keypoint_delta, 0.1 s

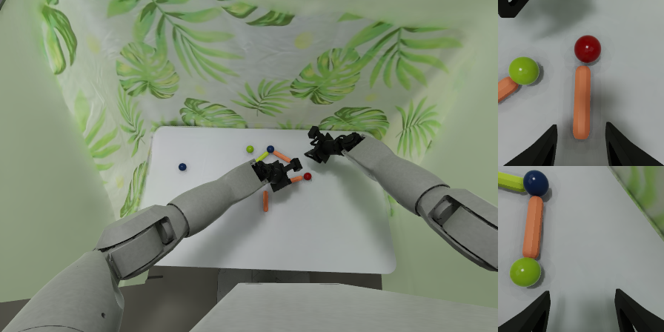R 243 918 461, -53 78 33, 53 0 85, 54. L 140 921 334, 57 80 19, 32 0 -95, 41. Base. Head 0 66. Camera 984, -1 92 39, 100 1 0

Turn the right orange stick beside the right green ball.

R500500500498500497503500504 L505498504501499493501499503 B500500500 E500500
